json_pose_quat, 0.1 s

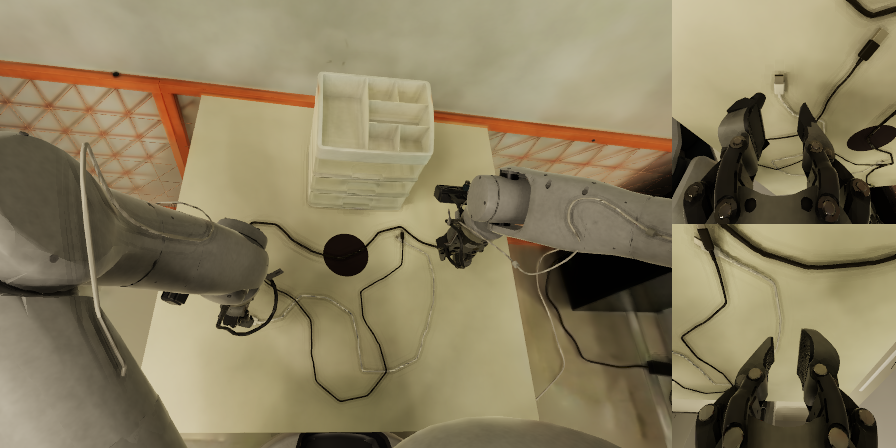R 462 -134 78, 0 0 -100, 4 -100 0, 24. L 325 286 79, 1 0 -100, 97 -24 1, 29. Camera 125 211 863, 44 -11 -89, 2 -99 14
{"right": {"position": [0.462, -0.134, 0.078], "rotation": [0.001, -1.000, -0.018, 0.001], "gripper": 0.024}, "left": {"position": [0.325, 0.286, 0.079], "rotation": [0.003, 0.786, 0.618, 0.001], "gripper": 0.029}}

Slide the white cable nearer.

{"right": {"position": [0.458, -0.127, 0.079], "rotation": [0.000, -0.999, -0.036, 0.001]}, "left": {"position": [0.322, 0.280, 0.080], "rotation": [0.003, 0.787, 0.617, 0.001], "gripper": 0.030}}
